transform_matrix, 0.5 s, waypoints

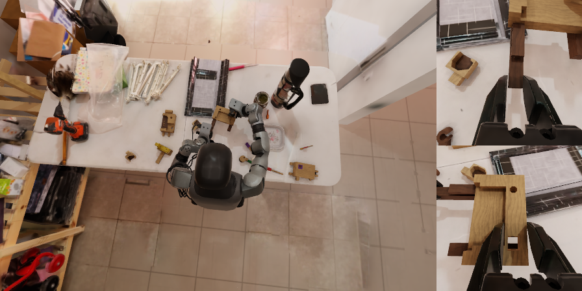R 391 -27 109, 17 68 -71, 97 -23 1, 28. L 272 74 81, 67 -20 -71, -22 -97 7, 18. Camera -8 -13 1044, 21 3 -98, 12 -99 -1
right matrix: 0.161 0.972 0.170 0.391 0.694 -0.234 0.680 -0.027 0.701 0.009 -0.713 0.109; gripper: 0.028
left matrix: 0.709 -0.217 0.671 0.272 -0.108 -0.974 -0.200 0.074 0.697 0.070 -0.714 0.081; gripper: 0.018

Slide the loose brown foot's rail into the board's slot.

right matrix: 0.161 0.972 0.169 0.391 0.694 -0.233 0.681 -0.026 0.701 0.008 -0.713 0.109; gripper: 0.013
left matrix: 0.705 -0.218 0.675 0.281 -0.106 -0.973 -0.203 0.073 0.701 0.071 -0.709 0.080; gripper: 0.014
